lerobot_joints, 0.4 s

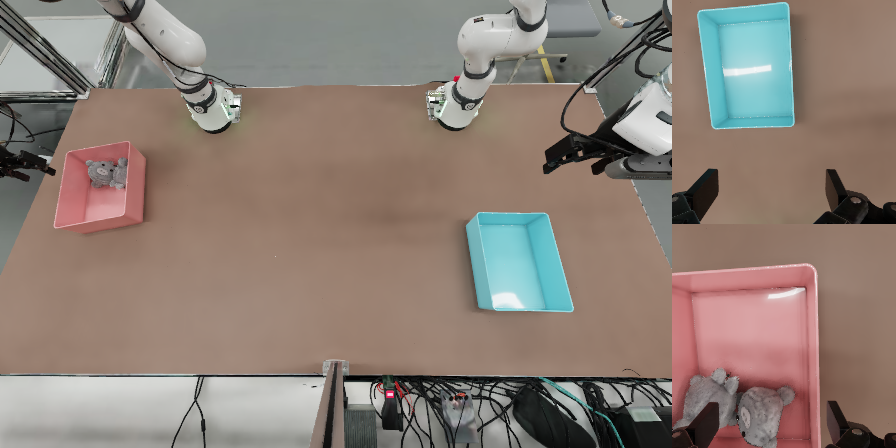R joints -21 15 -29 -113 12 121 -66, 394 -956 204, -2 9 -100, 18 -98 -9, 86. L joints -1 -1 -6 -93 4 90 -2, 540 494 461, -4 6 -100, -7 -100 -6, 86. Camera 825 27 936, -33 -2 -94, 0 100 -2
{"right_j1.pos": -21.4, "right_j2.pos": 15.1, "right_j3.pos": -29.0, "right_j4.pos": -112.6, "right_j5.pos": 12.1, "right_j6.pos": 120.9, "right_j7.pos": -66.2, "right_grip.pos": 100, "left_j1.pos": -0.9, "left_j2.pos": -1.3, "left_j3.pos": -5.9, "left_j4.pos": -92.9, "left_j5.pos": 3.6, "left_j6.pos": 90.4, "left_j7.pos": -2.2, "left_grip.pos": 100}

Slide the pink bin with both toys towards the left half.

{"right_j1.pos": -27.3, "right_j2.pos": 27.7, "right_j3.pos": -27.3, "right_j4.pos": -106.9, "right_j5.pos": 19.2, "right_j6.pos": 125.6, "right_j7.pos": -75.2, "right_grip.pos": 100, "left_j1.pos": -0.9, "left_j2.pos": -1.3, "left_j3.pos": -5.9, "left_j4.pos": -92.9, "left_j5.pos": 3.6, "left_j6.pos": 90.4, "left_j7.pos": -2.2, "left_grip.pos": 100}
